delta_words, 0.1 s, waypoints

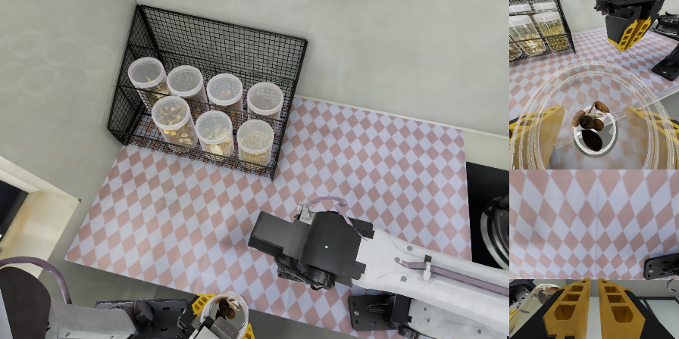R 97 589 40, 0 100 -4, 98 -1 -21, 8. L -44 601 -46, 51 45 73, 81 3 -59, 81. Camera 694, 1 92 39, 100 -1 0

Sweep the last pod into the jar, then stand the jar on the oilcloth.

R left 1 up 3 away 5 tipaway 1 close 1 L left 39 down 1 away 97 tipnear 2 ccw 22 tipright 1 close 11
